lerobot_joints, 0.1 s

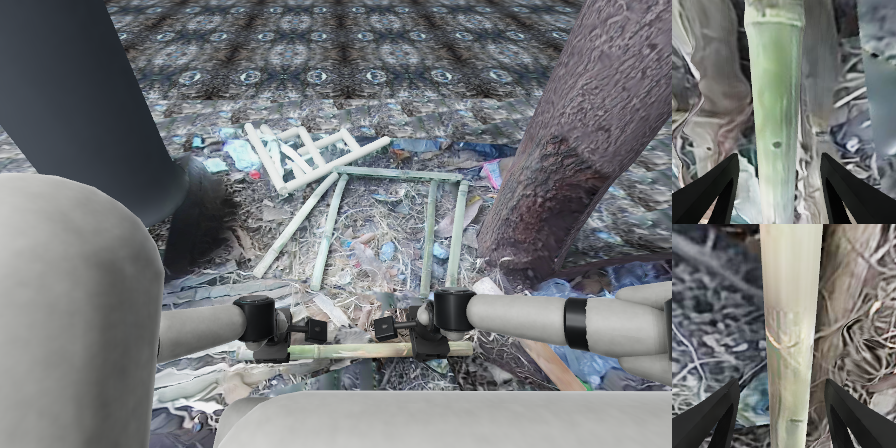R joints -29 35 -74 -89 -16 45 -40, 384 -129 33, 1 0 -100, 100 2 1, 54. L joints -24 46 -69 -96 -19 42 -37, 377 183 36, 6 -1 -100, -100 -2 -6, 52. Torso joints 11. Base. Camera 65 59 749, 70 0 -72, 0 -100 0
{"right_j1.pos": -29.2, "right_j2.pos": 34.8, "right_j3.pos": -74.3, "right_j4.pos": -89.0, "right_j5.pos": -15.8, "right_j6.pos": 45.3, "right_j7.pos": -39.6, "right_grip.pos": 60, "left_j1.pos": -24.0, "left_j2.pos": 45.9, "left_j3.pos": -68.5, "left_j4.pos": -96.3, "left_j5.pos": -18.7, "left_j6.pos": 41.7, "left_j7.pos": -37.1, "left_grip.pos": 58, "t1.pos": 10.8, "forward.pos": 0.0, "left.pos": 0.0, "turn_left.pos": 0.0}

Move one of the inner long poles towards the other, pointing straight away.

{"right_j1.pos": -31.8, "right_j2.pos": 37.2, "right_j3.pos": -75.0, "right_j4.pos": -94.2, "right_j5.pos": -13.5, "right_j6.pos": 48.0, "right_j7.pos": -40.3, "right_grip.pos": 60, "left_j1.pos": -26.4, "left_j2.pos": 48.6, "left_j3.pos": -69.3, "left_j4.pos": -101.2, "left_j5.pos": -16.4, "left_j6.pos": 44.2, "left_j7.pos": -37.9, "left_grip.pos": 60, "t1.pos": 10.8, "forward.pos": 0.0, "left.pos": 0.0, "turn_left.pos": 0.0}
